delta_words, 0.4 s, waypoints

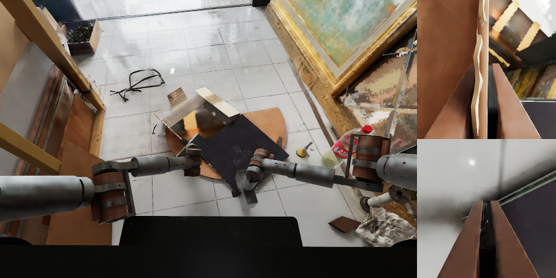R 147 934 263, -2 100 0, -20 0 98, 0. L -109 882 501, -17 82 54, 68 -30 67, 2. Base. Camera 961, -1 85 53, 100 1 0

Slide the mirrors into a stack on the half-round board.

R tipright 1 L right 2 away 1 tipaway 0 close 2 B500500500
